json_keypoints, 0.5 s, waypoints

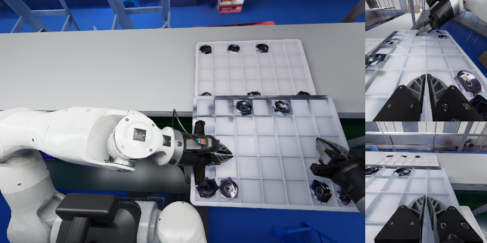R 228 -565 541, 82 2 -57, 3 -100 0, 3. L 193 -320 543, 0 -82 -57, -100 0 0, 3. Camera 121 -234 973, 36 7 -93, 4 -100 -6
{"right": {"points": [130.0, -567.4, 609.5, 228.2, -552.9, 541.0, 228.8, -576.2, 540.9]}, "left": {"points": [193.6, -221.6, 611.8, 182.0, -320.0, 543.2, 204.9, -320.1, 543.2]}}

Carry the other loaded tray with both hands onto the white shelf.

{"right": {"points": [236.0, -403.3, 604.9, 333.7, -391.6, 535.3, 334.0, -411.6, 535.4]}, "left": {"points": [300.5, -57.1, 606.5, 290.2, -155.2, 537.5, 310.2, -155.3, 537.6]}}
